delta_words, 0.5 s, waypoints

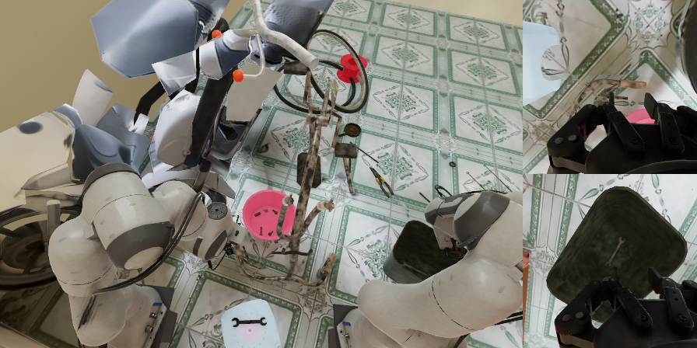R 718 1048 364, 4 100 -3, 1 3 100, 47. L -124 1137 371, 0 100 0, -40 0 92, 48. Camera 1395, 2 84 54, 100 -2 0

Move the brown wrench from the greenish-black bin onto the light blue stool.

R right 60 down 206 near 26 tipaway 2 cw 29 tipleft 2 open 1 L right 0 tipaway 0 close 1
